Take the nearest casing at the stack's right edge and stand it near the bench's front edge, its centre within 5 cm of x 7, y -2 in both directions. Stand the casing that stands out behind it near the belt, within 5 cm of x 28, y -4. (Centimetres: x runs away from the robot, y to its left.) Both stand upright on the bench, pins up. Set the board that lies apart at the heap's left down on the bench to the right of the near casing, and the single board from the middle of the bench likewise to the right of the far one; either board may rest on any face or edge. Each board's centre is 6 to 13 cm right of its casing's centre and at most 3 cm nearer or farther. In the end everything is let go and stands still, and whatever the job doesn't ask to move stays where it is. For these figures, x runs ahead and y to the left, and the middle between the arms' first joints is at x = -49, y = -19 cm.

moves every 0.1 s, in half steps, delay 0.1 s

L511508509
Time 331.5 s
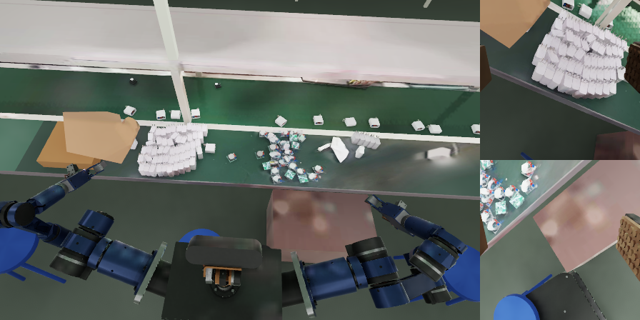C558 R624717338502583556575536444075 L369716375506562578590463523076

L519514521498500502500
L523528523494500504500
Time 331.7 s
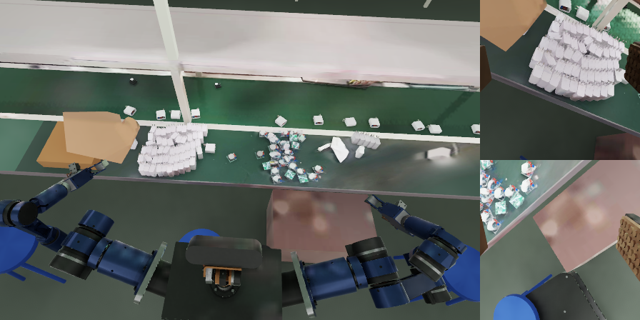C558 R624717338502583556575536444075 L371716377507562578590462522076

L526532524494500504500
L530538528492500504500
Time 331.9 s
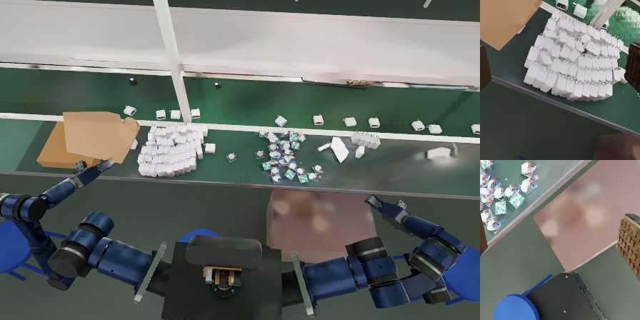C558 R624717338502583556575536444075 L376720381506563578591464522076

L536540536492500506500
L547554545491500511500
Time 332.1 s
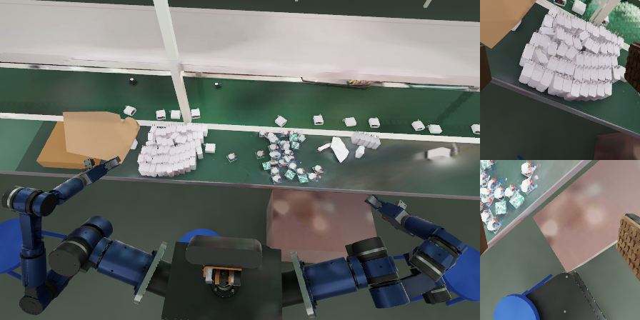C558 R624717338502583556575536444075 L381724386505565576591466523076

L560556556493502512500
L566556558491506513500
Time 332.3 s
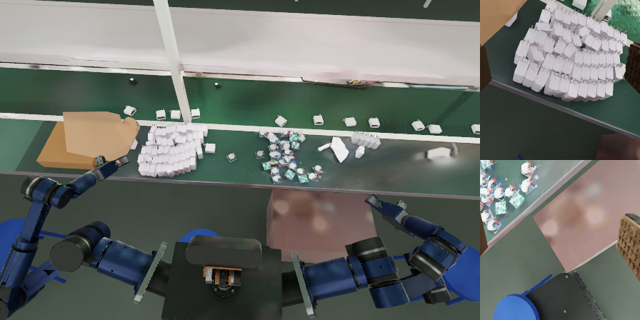C558 R624717338502583556575536444075 L388730392503567574592470524076

L568552560493506512500
L574552564495508512500
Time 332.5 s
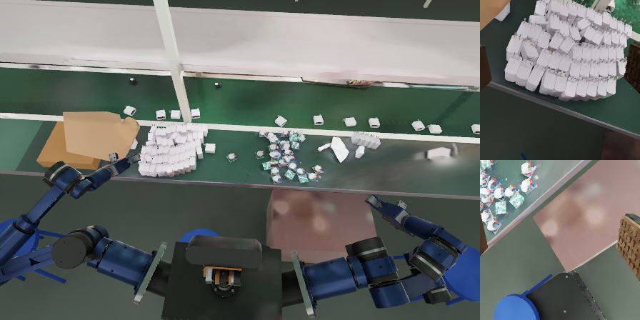C558 R624717338502583556575536444075 L395735398501569572594474523076

L576554565495508512500
L581558571495506512500
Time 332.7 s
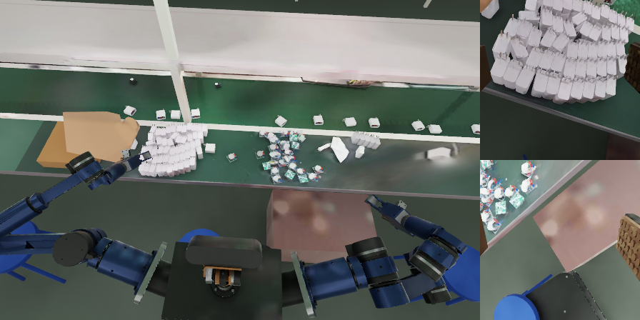C558 R624717338502583556575536444075 L401740404500570571595477523076

L587562575495508512500
L589566575493508512500
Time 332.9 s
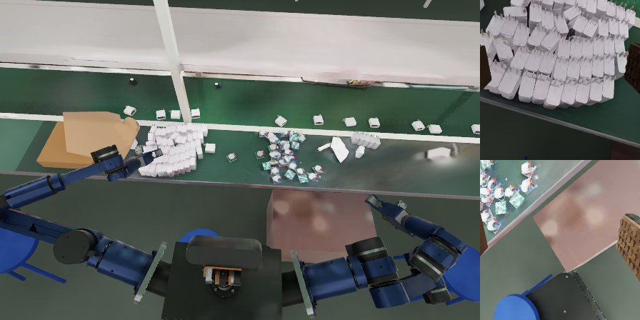C558 R624717338502583556575536444075 L410747412499572570596482521076

L587566575493506510500
L587566575495506510500
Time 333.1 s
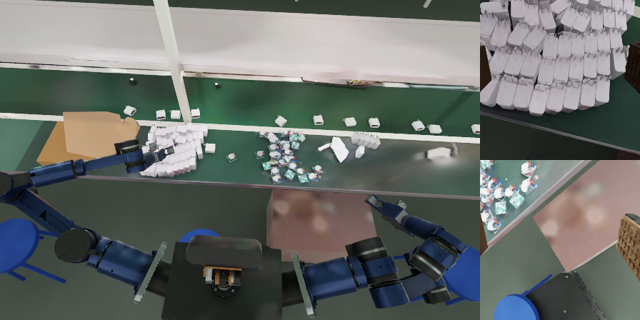C558 R624717338502583556575536444075 L422756422497574567597488519076

L585566575495504510500
L587568575495504510500
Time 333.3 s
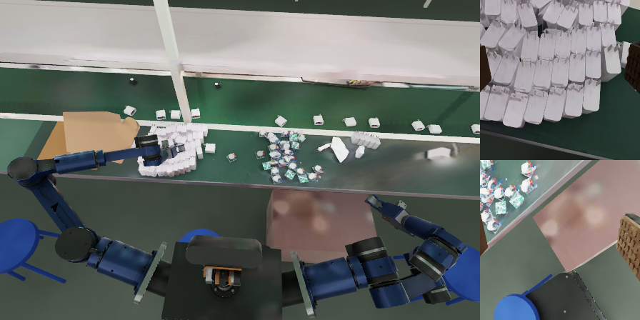C558 R624717338502583556575536444075 L431764430494576565598492518076

L585568575495506510500
L576562567495504508500
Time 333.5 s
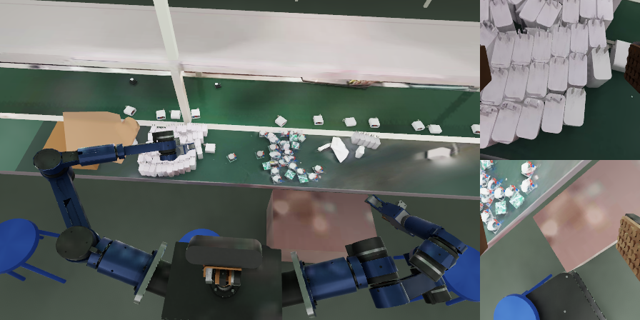C558 R624717338502583556575536444075 L437770435493577564598495517076

L566556560497502508500
L547538545498502506500
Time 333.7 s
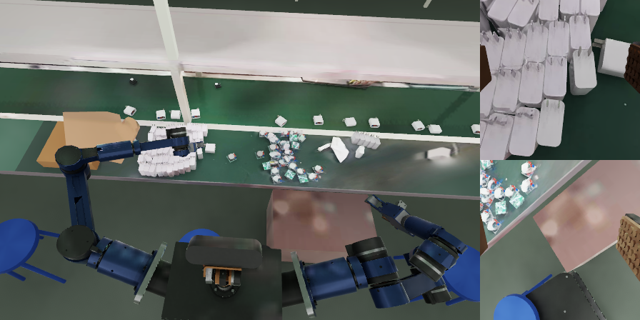C558 R624717338502583556575536444075 L446777442491578562599499516076

L532524532498502504500
L515510519
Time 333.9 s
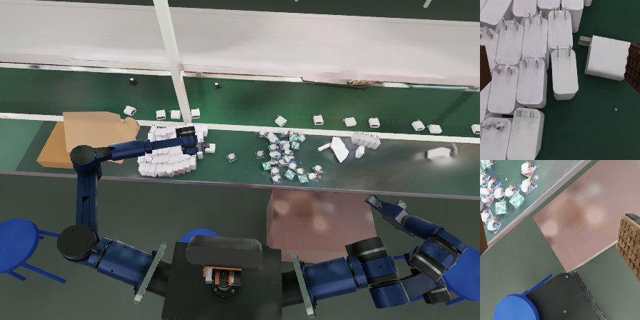C558 R624717338502583556575536444075 L449780445490578561599501515076

L502498508
L497494508
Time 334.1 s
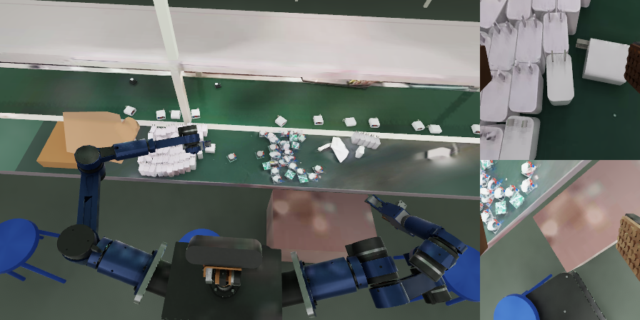C558 R624717338502583556575536444075 L449780445490578561599501515076

L497494510
L497494508
L497494508
L498496506
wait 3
L499516510500498500475
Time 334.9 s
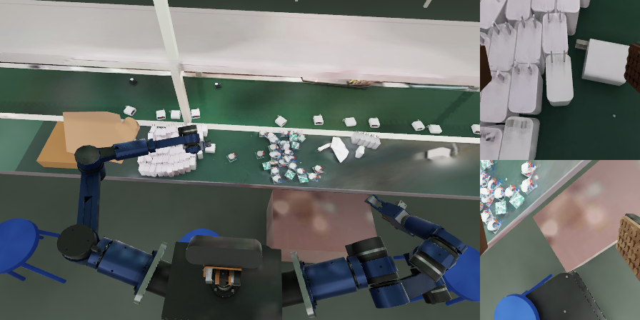C558 R624717338502583556575536444075 L449780446490578562599501515073

L497532520500494500475
L495536520500494500460
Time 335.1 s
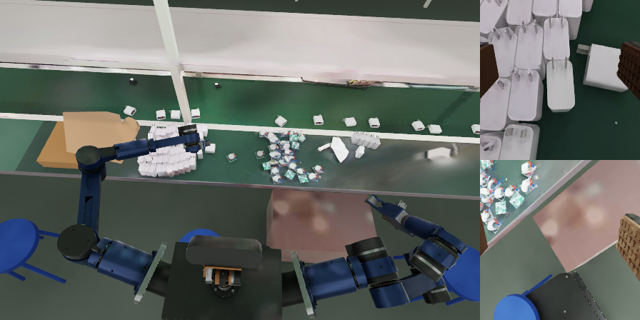C558 R624717338502583556575536444075 L448783449488578561598501517046

L497536518500494500474
L497532514500496500486
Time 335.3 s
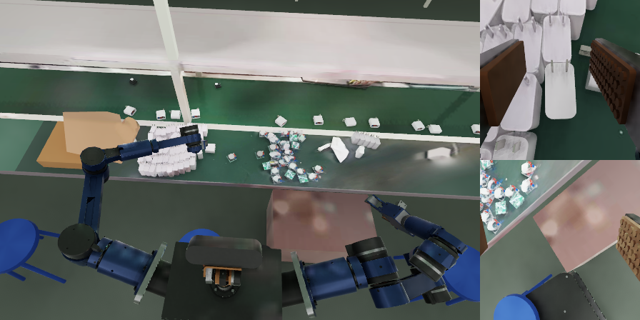C558 R624717338502583556575536444075 L448787451487578561598501519026

L500524508
L498522506
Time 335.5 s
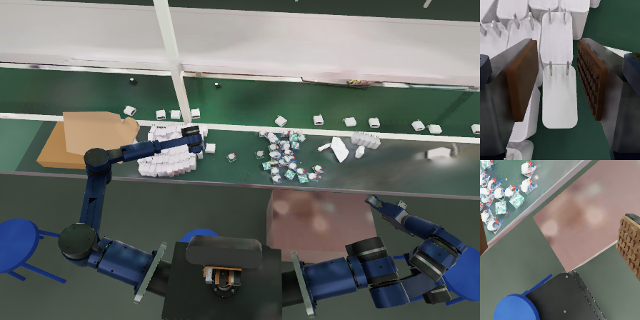C558 R624717338502583556575536444075 L448789451487578561598501520025

L498522506
L498512504500500500475
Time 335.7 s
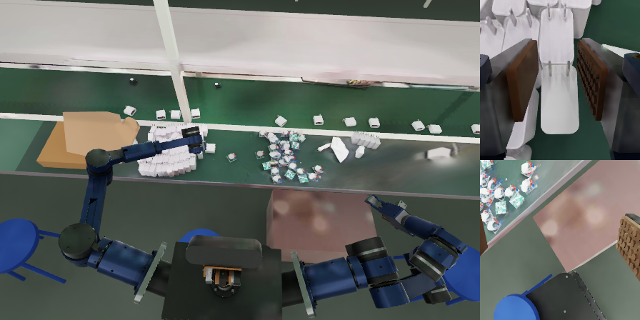C558 R624717338502583556575536444075 L448791452487578561598501520025

L500504500500500500475
L500502500500500500486
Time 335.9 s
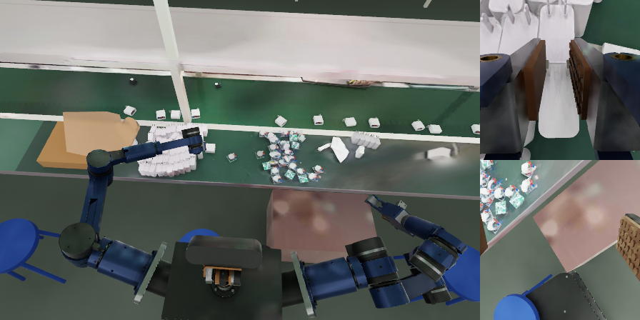C558 R624717338502583556575536444075 L448792452487578561598501519013

L500500500500500500488
L500500500500500500488
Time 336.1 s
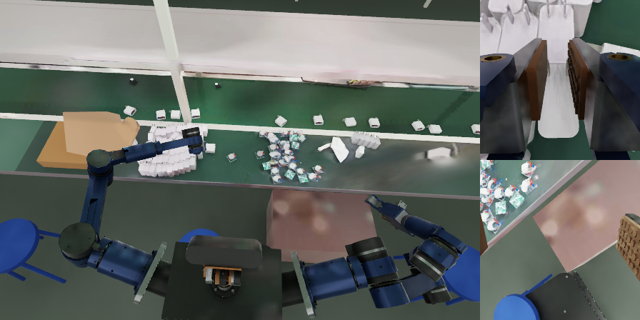C558 R624717338502583556575536444075 L448791452487578561598501519013

L500500500500500500488
L506496496
L509492489
L513476491
L514462497
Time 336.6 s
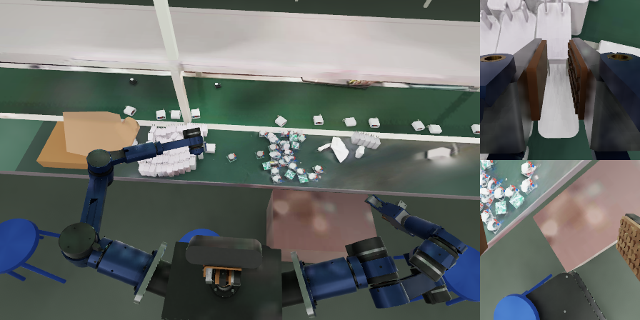C558 R624717338502583556575536444075 L449789451487578561598501520013

L519440509500508500490
L521422517500514500490
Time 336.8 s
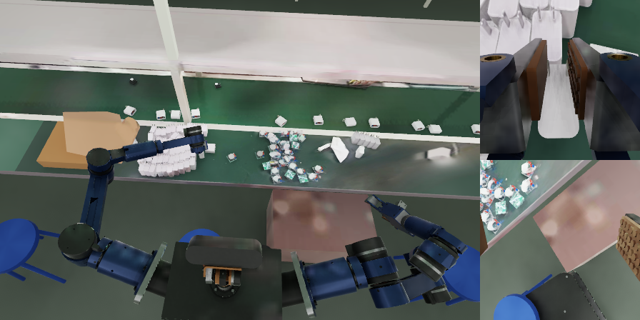C558 R624717338502583556575536444075 L452784450489579561599501516013

L535422540502522498490
L552428561502530498490
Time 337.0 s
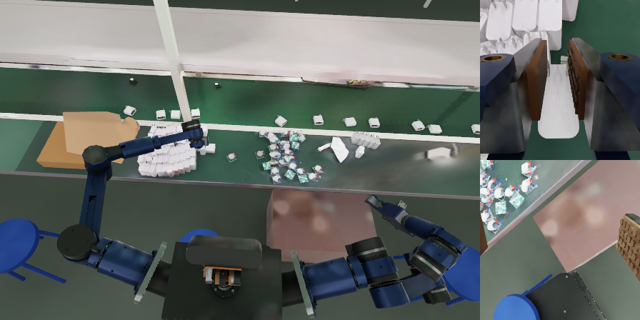C558 R624717338502583556575536444075 L458774456497578562600501504013

L563460576500528500490
L574492588500526500490
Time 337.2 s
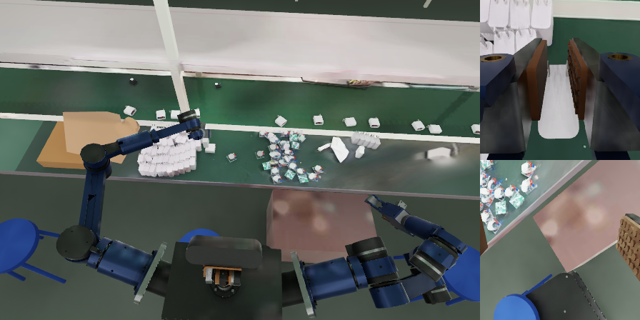C558 R624717338502583556575536444075 L464770466504578563600501493013

L564538570500528500490
L551572553500528500490
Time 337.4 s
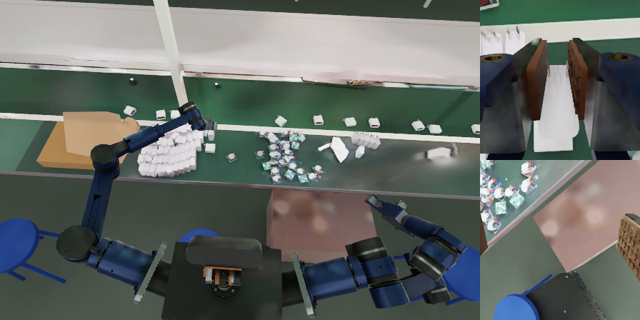C558 R624717338502583556575536444075 L470773472509578562599501484013

L532578534498520500490
L519572519498512498490
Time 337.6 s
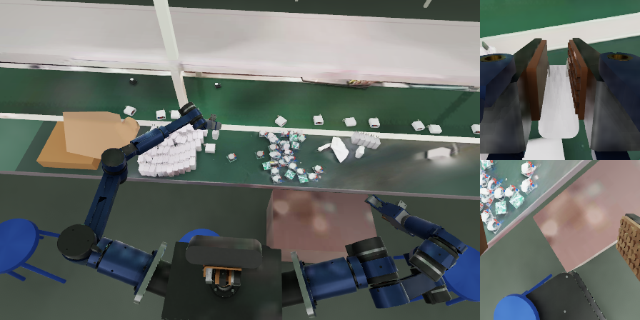C558 R624717338502583556575536444075 L474783477516578561597501475013

L513554509
L508538505
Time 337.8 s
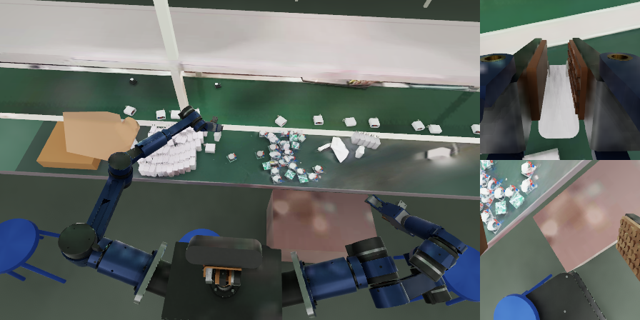C558 R624717338502583556575536444075 L475788478517578560596500474013

L504528502
L502522498
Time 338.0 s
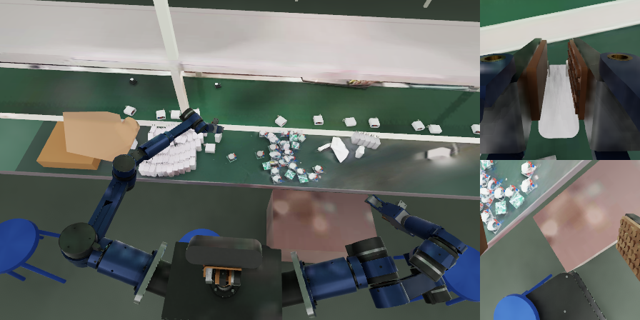C558 R624717338502583556575536444075 L475791478517578560596500474013

L500510500
hold
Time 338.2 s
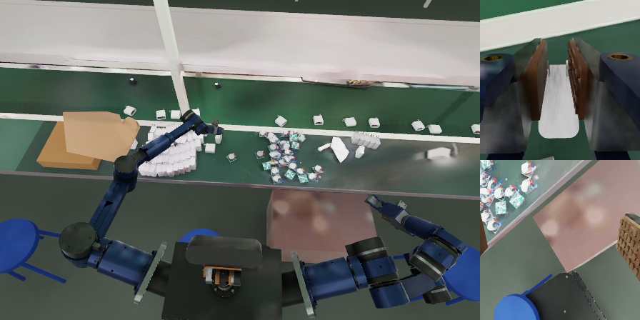C558 R624717338502583556575536444075 L475791478517578560596500474013

hold
hold
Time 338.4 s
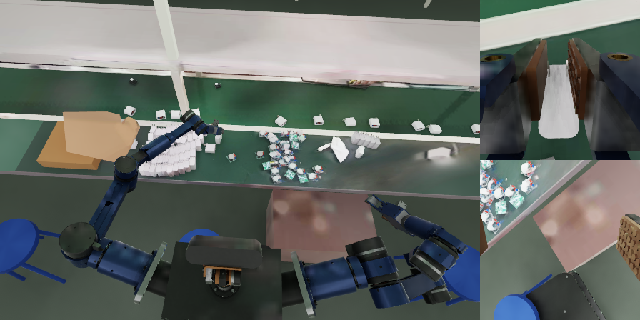C558 R624717338502583556575536444075 L475791478517578560596500474013

L502500500500500500520
L500500500500500500520
L499478490500500500517
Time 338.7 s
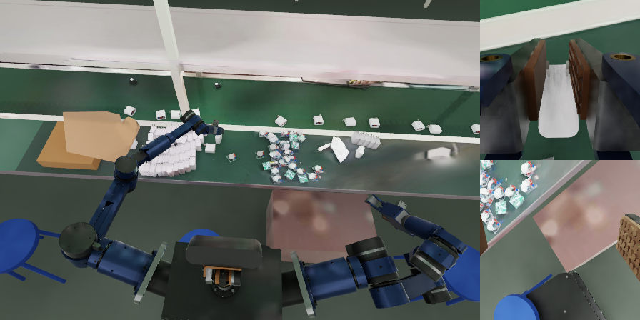C558 R624717338502583556575536444075 L476791477517578560596500473029

L501458482500500500505
L519468451504494500513
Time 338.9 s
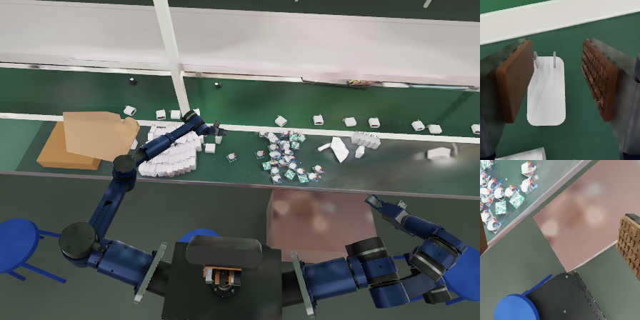C558 R624717338502583556575536444075 L477787474516578561597500475033

L531484422508486500513
L546496401510488499523
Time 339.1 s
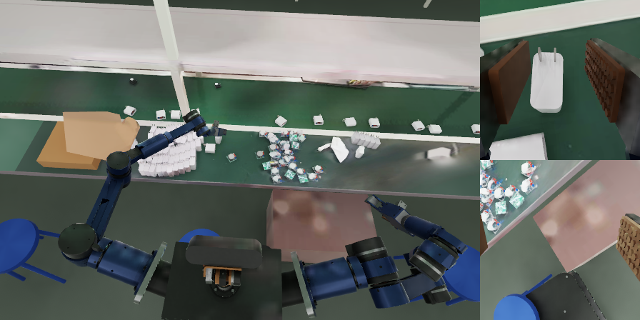C558 R624717338502583556575536444075 L479786467513577563598500480041

L549504393510486499517
L550506395508488501523
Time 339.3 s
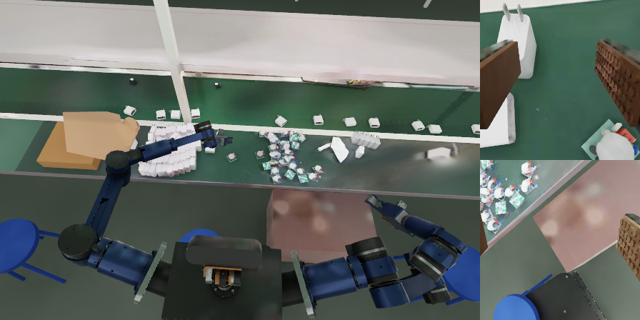C558 R624717338502583556575536444075 L484787453508574567599500488058

L546506401508488500515
L537508424506492500515
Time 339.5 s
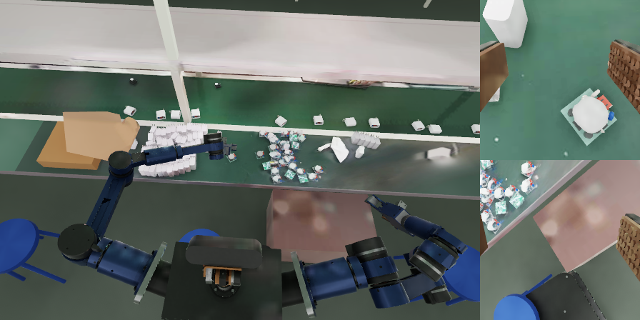C558 R624717338502583556575536444075 L488787445505572569600500492067

L529506448502496500508
L514502475500498500505
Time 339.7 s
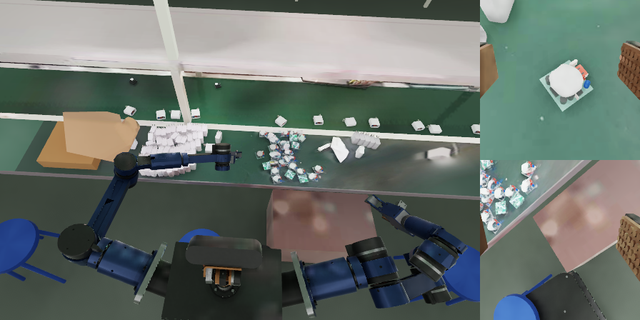C558 R624717338502583556575536444075 L492788438505572570600500493073

L506500494
hold
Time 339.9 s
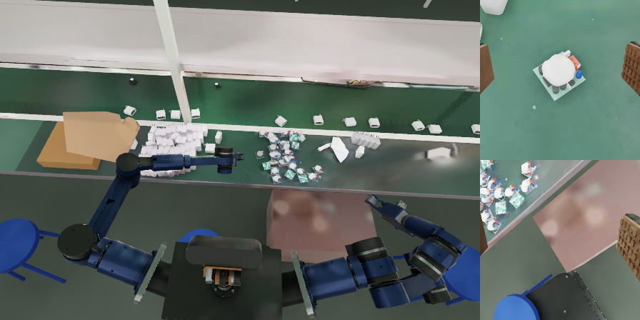C558 R624717338502583556575536444075 L492788437505572570600500493074

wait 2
L500516506502510500495
L501532512500520500495
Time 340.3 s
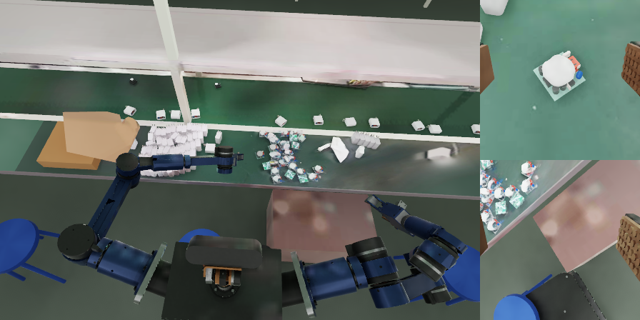C558 R624717338502583556575536444075 L493789438507571570599500489074

L497544514498524500486
L497546516500528500489
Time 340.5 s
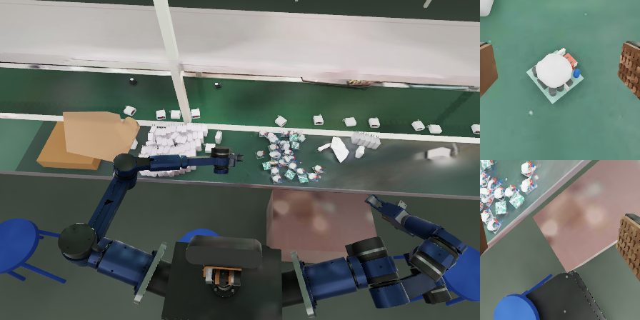C558 R624717338502583556575536444075 L494793439514571569598500480066

L495540514500522500490
L495532512500512500500
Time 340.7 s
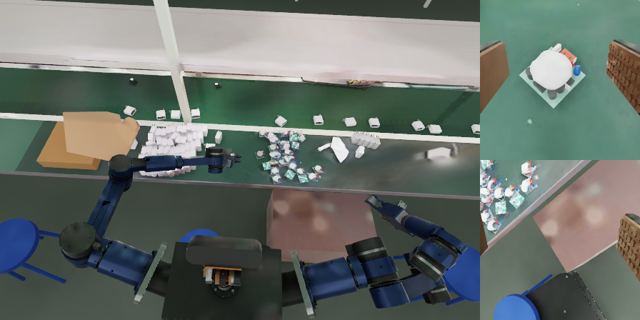C558 R624717338502583556575536444075 L494799441521571567595500469058

L499526510
L500522508
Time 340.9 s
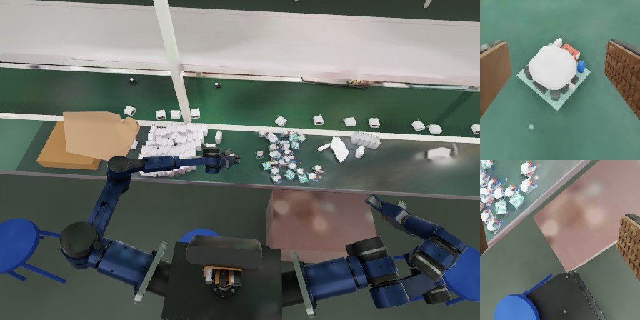C558 R624717338502583556575536444075 L492800443522571567595500469057

L502520506
L502520506
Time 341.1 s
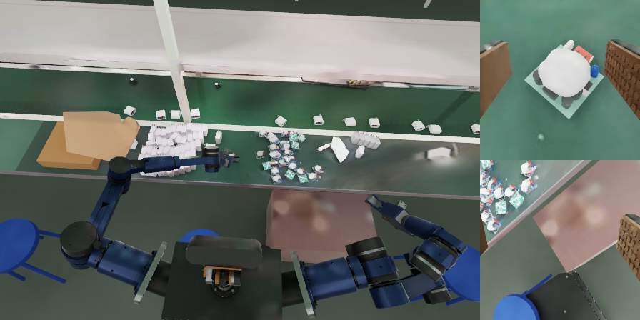C558 R624717338502583556575536444075 L492802444522571567595500469057

L502512504500500500460
L500504500500500500460
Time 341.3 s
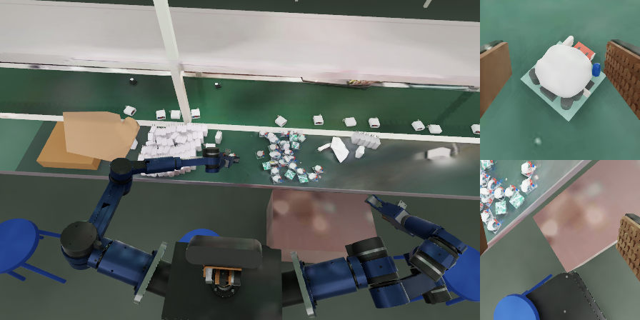C558 R624717338502583556575536444075 L493804444522571567595500469043

L500500500500500500460
L500500500500500500460
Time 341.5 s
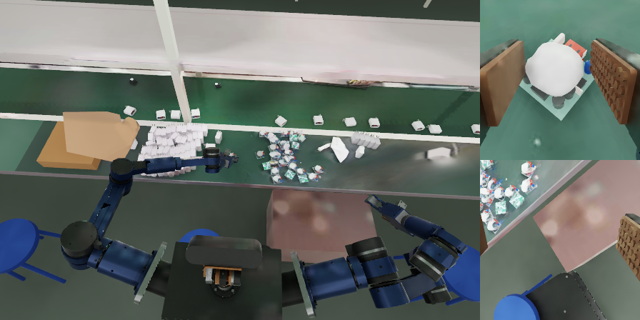C558 R624717338502583556575536444075 L493804444522571567595500469041

L500500500500502500460
L500500500500500500460
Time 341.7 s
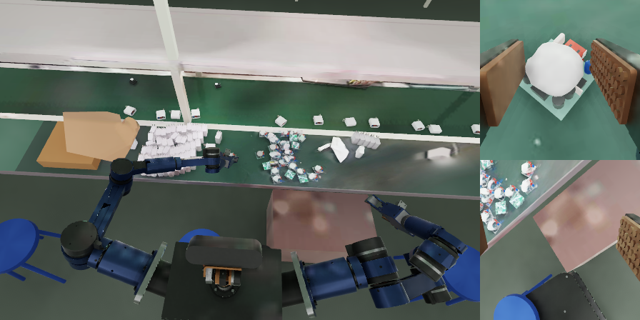C558 R624717338502583556575536444075 L493804444522571567595500468041

hold
hold
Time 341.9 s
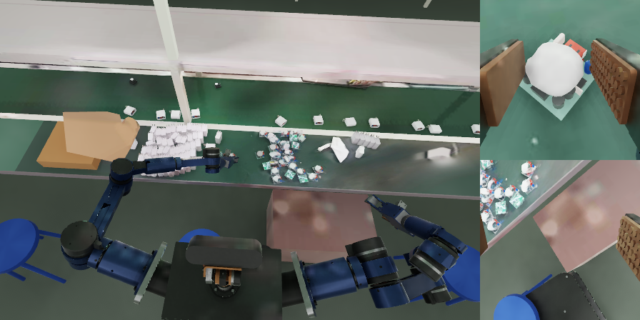C558 R624717338502583556575536444075 L493804444522571567595500469041

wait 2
L500484502
L500466504
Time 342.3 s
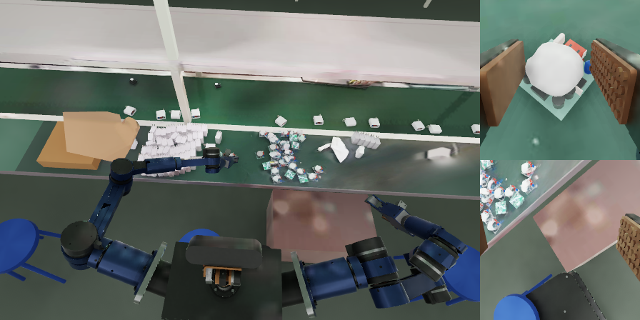C558 R624717338502583556575536444075 L494803443522571567595500468041

L504458530
L507458554
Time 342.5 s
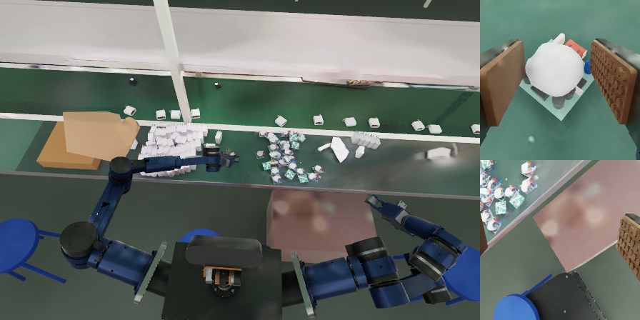C558 R624717338502583556575536444075 L494799446522571567595501468041

L511478581500502498490
L514496603
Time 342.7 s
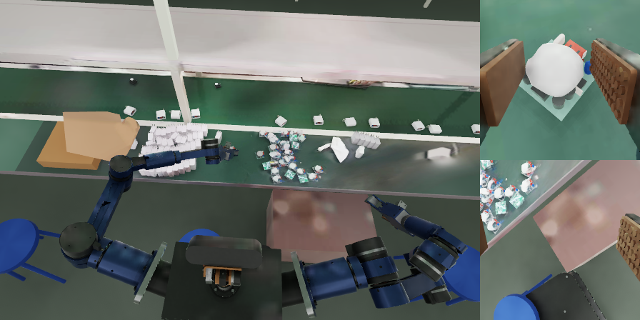C558 R624717338502583556575536444075 L494795456523571567594500467041

L511512583
L510522560500500500490
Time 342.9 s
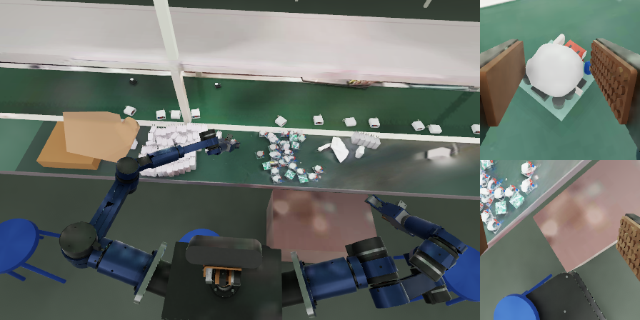C558 R624717338502583556575536444075 L496796466523571567594500467041

L508530532
L503530512
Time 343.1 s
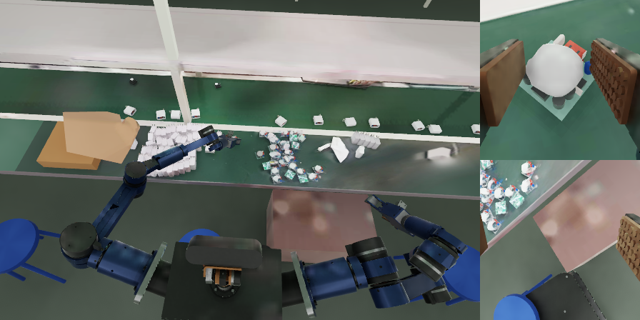C558 R624717338502583556575536444075 L496800470523571567594500467041

L502526502
L502522498
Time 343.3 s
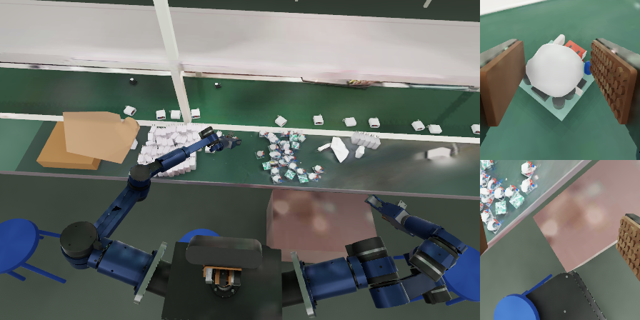C558 R624717338502583556575536444075 L496803470523571567594500467041

L502512498
hold
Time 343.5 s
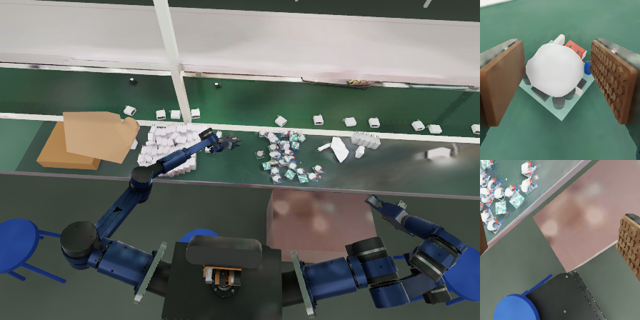C558 R624717338502583556575536444075 L496804470523571567594500467041

hold
hold
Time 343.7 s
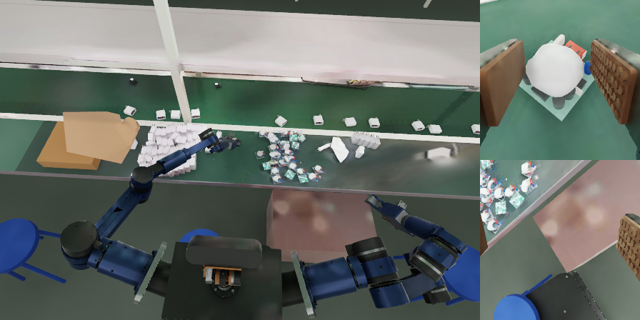C558 R624717338502583556575536444075 L497804470523571567594500467041

L500498500500500500518
L500498500500500500518
L496480494500500500517
